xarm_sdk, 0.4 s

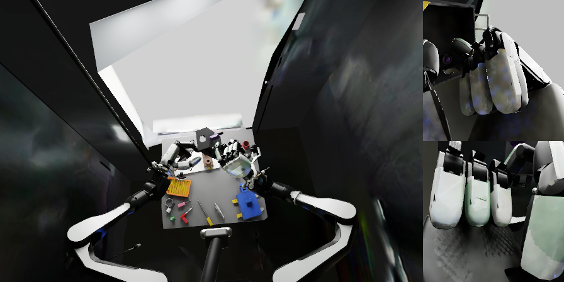R 466 -21 318, 45 80 -40, 5 -47 -88, 11, tips 48 86 67, 52 52 73, 23 78 2, 36 76 -13, 48 75 -28. L 455 64 264, 5 -93 38, 100 6 3, 16, tips 30 -96 63, 34 -58 69, 9 -85 -1, 27 -83 -16, 40 -82 -29. Camera 74 8 1189, 43 0 -90, -4 -100 -2
right.set_servo_cartesian([465.9, -21.0, 318.4, -114.7, -14.5, -22.9])
right.set_gripper_position(98)
right.move_thumb(47.5, 85.8, 66.6)
right.move_index(52.2, 52.2, 73.1)
right.move_middle(22.7, 77.7, 1.6)
right.move_ring(36.1, 75.7, -13.4)
right.move_little(48.4, 74.8, -28.5)
left.set_servo_cartesian([454.7, 64.0, 264.1, 4.3, 67.9, -82.6])
left.set_gripper_position(136)
left.move_thumb(29.8, -96.4, 63.3)
left.move_index(34.1, -57.7, 68.5)
left.move_middle(9.4, -85.1, -1.2)
left.move_ring(26.6, -82.7, -16.3)
left.move_little(39.6, -81.6, -28.6)

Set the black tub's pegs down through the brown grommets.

right.set_servo_cartesian([474.9, -14.2, 306.0, -113.7, -14.0, -24.1])
right.set_gripper_position(0)
left.set_servo_cartesian([455.0, 63.5, 264.1, 3.7, 67.6, -83.1])
left.set_gripper_position(116)
left.move_thumb(29.8, -96.5, 63.3)
